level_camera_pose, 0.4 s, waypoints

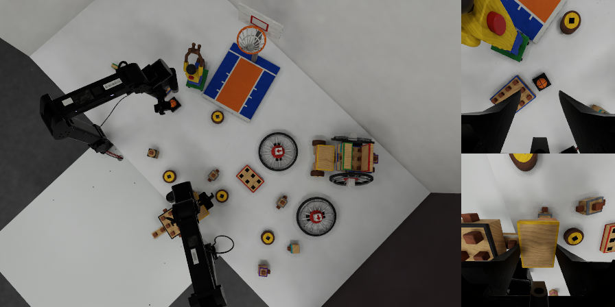R -126 1152 -81, 3 100 -3, 84 -1 55, 63. L -232 1122 336, 23 97 5, 15 1 -99, 69. Camera 1233, 0 99 11, 100 0 0
R469788230503600497584499555063 L442781334523597505515501401069

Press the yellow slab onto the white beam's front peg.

R468788230502600499584499555022 L442781334523597504515501401068
